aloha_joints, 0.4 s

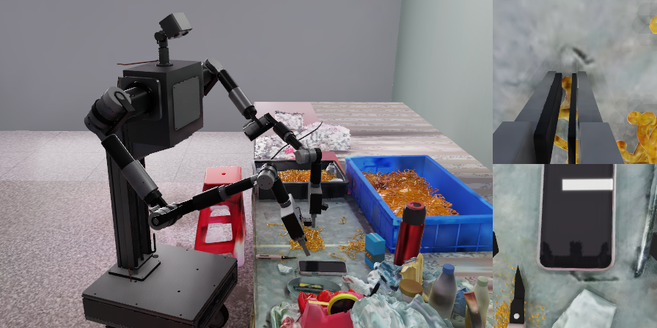R joints 134 -83 -97 -73 17 92 -12, 654 -276 92, 41 14 -90, 32 -95 0, 82. L joints -140 -112 146 -32 -31 80 -64, 611 40 13, 0 0 -100, 28 -96 0, 5. Camera 959 -1672 896, -33 88 -34, 94 35 0
[-2.452, -1.960, 2.548, -0.564, -0.539, 1.404, -1.112, 0.06, 2.347, -1.447, -1.700, -1.280, 0.296, 1.608, -0.205, 1.00]

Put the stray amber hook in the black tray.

[-2.425, -1.886, 2.549, -0.699, -0.543, 1.471, -1.126, 0.00, 2.347, -1.449, -1.700, -1.272, 0.292, 1.612, -0.199, 1.00]
